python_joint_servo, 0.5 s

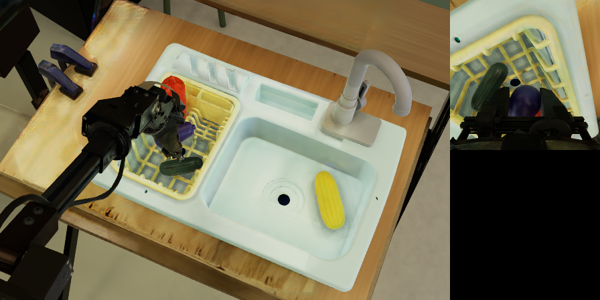R joints 5 7 13 3 51 28, 364 33 90, 26 4 -97, 41 90 15, 34. Camera 44 -220 830, 41 20 -89, 43 -90 0
arm.servo_j([0.083, 0.121, 0.235, 0.049, 0.890, 0.484])
arm.gripper.move(0.034)

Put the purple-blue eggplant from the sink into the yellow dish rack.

arm.servo_j([0.084, 0.144, 0.216, 0.054, 0.903, 0.476])
arm.gripper.move(0.000)
